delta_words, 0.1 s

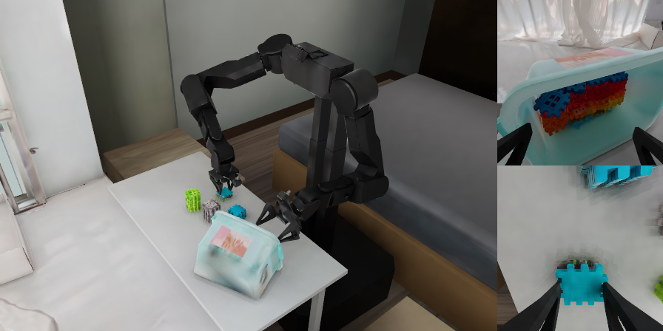R -94 1041 1353, 1 100 -2, -81 0 -58, 44. L 62 942 1013, -78 33 -53, -55 2 83, 99. Camera 1081, 0 56 83, 100 0 0

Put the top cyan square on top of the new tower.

R left 5 down 13 away 8 tipaway 1 cw 1 close 7 L right 0 tipaway 0
